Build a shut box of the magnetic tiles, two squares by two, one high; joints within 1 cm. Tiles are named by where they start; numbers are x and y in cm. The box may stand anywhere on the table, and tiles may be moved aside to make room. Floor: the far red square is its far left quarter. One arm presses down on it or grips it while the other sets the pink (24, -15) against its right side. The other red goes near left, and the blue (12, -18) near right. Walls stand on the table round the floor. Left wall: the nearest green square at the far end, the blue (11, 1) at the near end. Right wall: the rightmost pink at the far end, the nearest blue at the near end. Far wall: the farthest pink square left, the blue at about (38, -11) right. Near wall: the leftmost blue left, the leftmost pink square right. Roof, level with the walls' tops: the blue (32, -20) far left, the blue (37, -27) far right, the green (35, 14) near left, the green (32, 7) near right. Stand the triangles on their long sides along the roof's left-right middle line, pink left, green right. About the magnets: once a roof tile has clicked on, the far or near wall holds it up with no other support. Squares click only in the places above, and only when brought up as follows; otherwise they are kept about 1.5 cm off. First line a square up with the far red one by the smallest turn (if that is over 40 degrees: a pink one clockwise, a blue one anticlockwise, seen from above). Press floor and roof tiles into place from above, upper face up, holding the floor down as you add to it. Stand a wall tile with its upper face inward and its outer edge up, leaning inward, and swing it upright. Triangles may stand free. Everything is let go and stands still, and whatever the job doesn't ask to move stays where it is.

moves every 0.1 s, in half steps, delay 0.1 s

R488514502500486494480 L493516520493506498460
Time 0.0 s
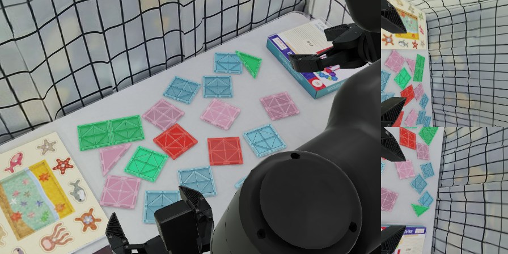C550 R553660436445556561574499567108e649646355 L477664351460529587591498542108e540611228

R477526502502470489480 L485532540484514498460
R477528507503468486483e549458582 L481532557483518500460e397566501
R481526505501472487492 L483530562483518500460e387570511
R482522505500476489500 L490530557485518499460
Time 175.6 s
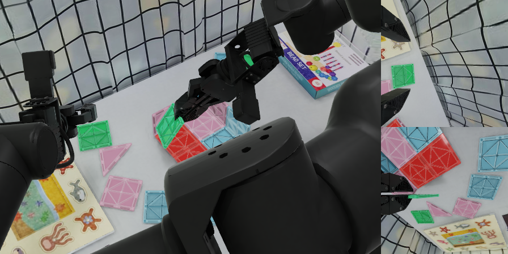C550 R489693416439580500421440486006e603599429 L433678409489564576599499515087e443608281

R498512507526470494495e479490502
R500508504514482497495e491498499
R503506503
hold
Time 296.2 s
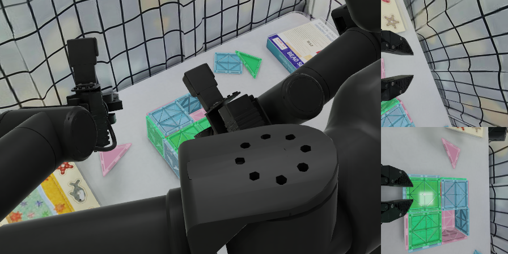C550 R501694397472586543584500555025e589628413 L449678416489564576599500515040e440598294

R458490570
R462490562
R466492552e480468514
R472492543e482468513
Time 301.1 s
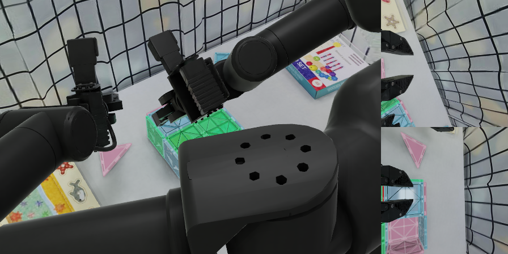C550 R484695419470584544584501554024e579615418 L449678416489564576599500515040e440598294

R510504505e503488507
R507502508
R500500506
R498500501
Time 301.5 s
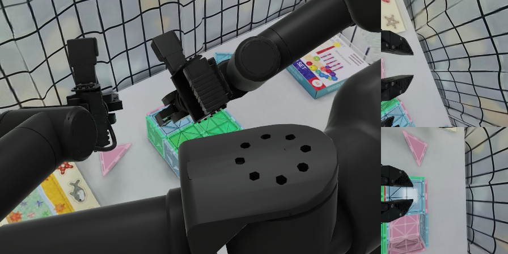C550 R486696419470585544584501555024e579614419 L449678416489564576599500515040e440598294

R497500497
R497500497
hold
hold
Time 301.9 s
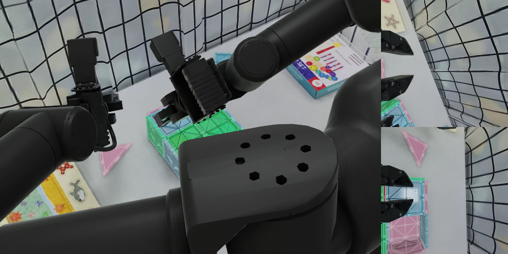C550 R485696419470585544584501555024e579614418 L449678416489564576599500515040e440598294

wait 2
R500502500
R500504500
R500504500
R502506499
R502506499
R502508499
R502510499
R500500500
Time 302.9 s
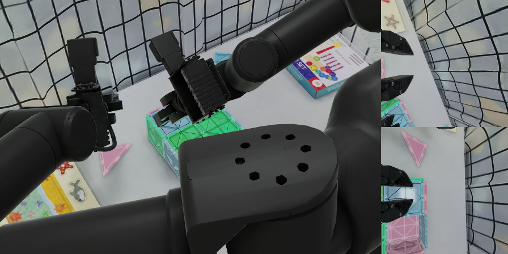C550 R485696419470584544584501554024e578614418 L449678416489564576599500515040e440598294

R500500500
hold
hold
hold
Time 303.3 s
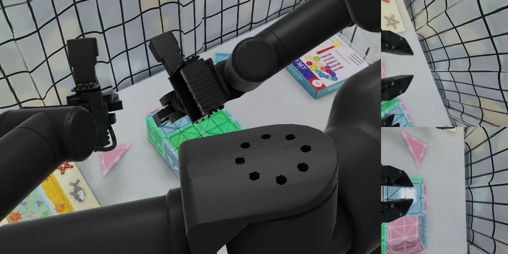C550 R484696419470585544584501554024e578614418 L449678416489564576599500515040e440598294

R503484490
R505468479
R502472467
R502486467
R504498466
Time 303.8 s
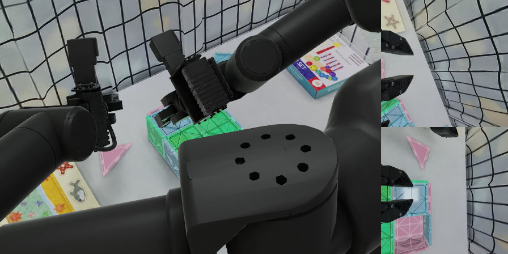C550 R486692415471585544584500554024e578613419 L449678416489564576599500515040e440598294

R506502470
R503502480
R502502484
R502502482
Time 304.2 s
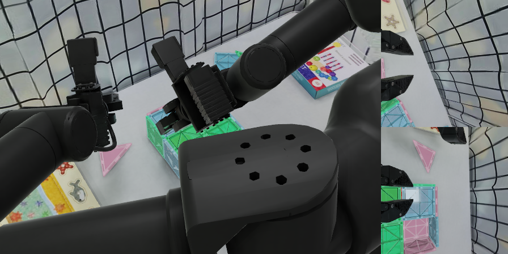C550 R487692411471585544584501554024e578614418 L449678416489564576599500515040e440598294

R501502480e489492498
R502502482e487490499
R501498487
R500498489
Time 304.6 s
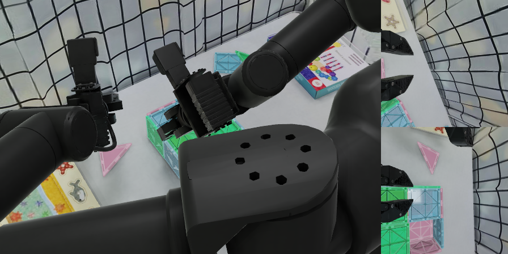C550 R487693407471585544584501554024e577614417 L449678416489564576599500515040e440598294

R499498492
R499498496
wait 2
R503502497
R509506496
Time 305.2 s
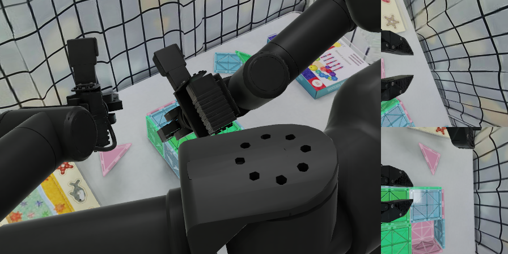C550 R487693406470585544584501554024e576614417 L449678416489564576599500515040e440598294

R514510497
R509510501
R503506503
R500504504e492488501
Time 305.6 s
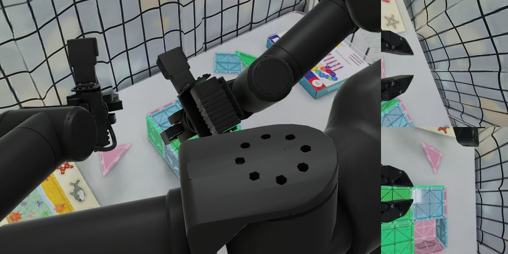C550 R489694406470585544584501555024e577614417 L449678416489564576599500515040e440598294

R500506506e490488502
R497502508
R498504507
R498504505
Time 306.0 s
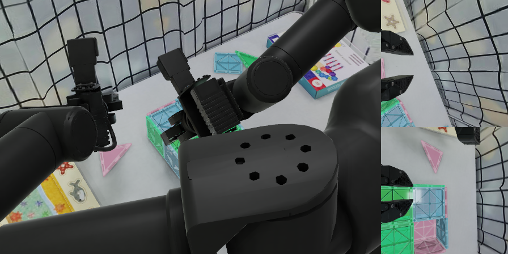C550 R489695406470585544584501555024e576613418 L449678416489564576599500515040e440598294

R498504507
R498504507
R500506504
R500506504
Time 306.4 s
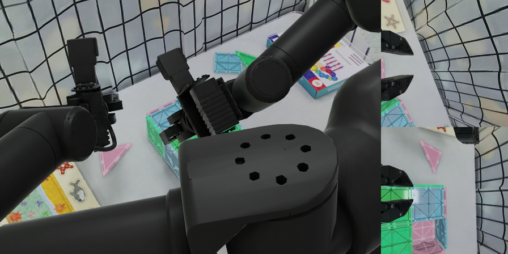C550 R488696407470585544584501555024e576613418 L449678416489564576599500515040e440598294

R501508504e492492501
R501508504e494492500
R500500500
R500500500
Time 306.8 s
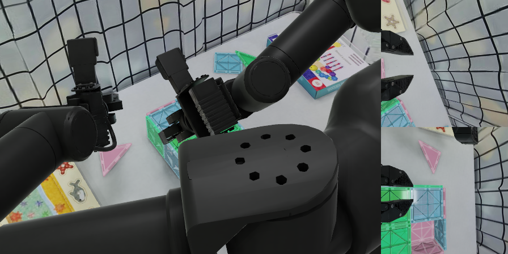C550 R488696407470585544584501554024e575612418 L449678416489564576599500515040e440598294

hold
hold
hold
R505478509501500502500
R510454515
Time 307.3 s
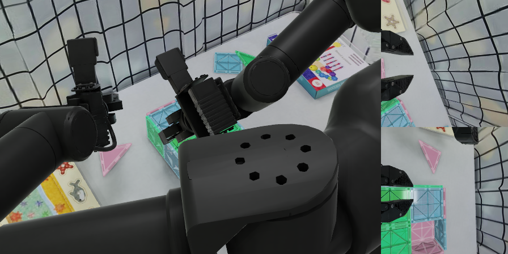C550 R488695407470585544584501554024e576611418 L449678416489564576599500515040e440598294

R521460539501502502500
R529478558500504504500
R539494568
R523496543
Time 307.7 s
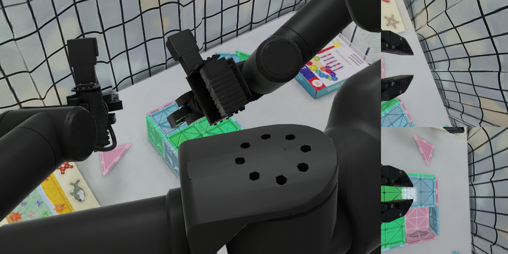C550 R493690415470584544584502553024e582607422 L449678416489564576599500515040e440598294

R525500542501502502540
R532504550501502504540
R544504569503504503533
R525502542501502502514
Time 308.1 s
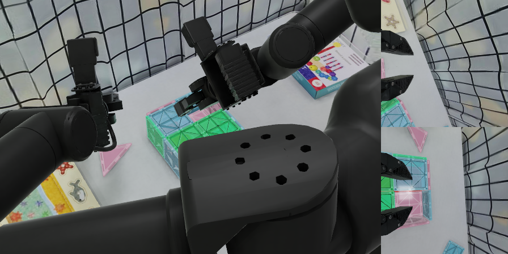C550 R499691425469584545585504552057e591606426 L449678416489564576599500515040e440598294

R525502544
R532502554501502502500
R544504571
R526502546
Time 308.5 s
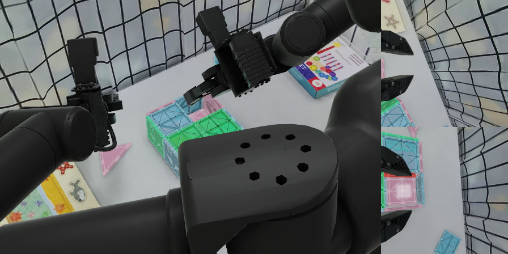C550 R505693434469584545586505552065e599604428 L449678416489564576599500515040e440598294

R527502548501504502500e537502501
R530502555e546502502
R544506569501506504500
R527502543
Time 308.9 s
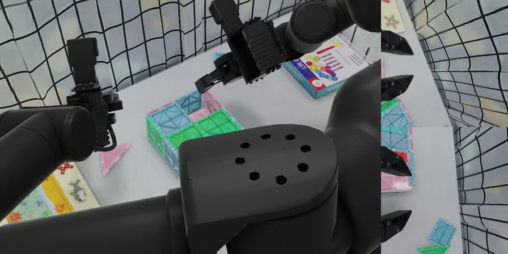C550 R511693443469584545586505551065e605603428 L449678416489564576599500515040e440598294

R529504542
R533508552
R545506573503504501500
R528500549
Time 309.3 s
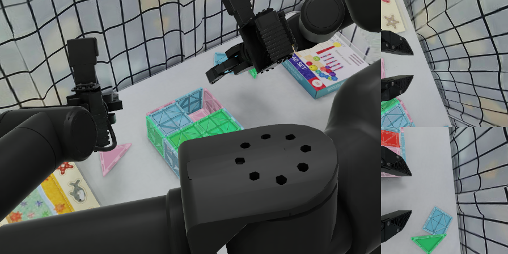C550 R518695453468583546587507550065e613602428 L449678416489564576599500515040e440598294

R527502548501504502500
R532502554
R545504573503506501500e536502495
R529500547e526506494
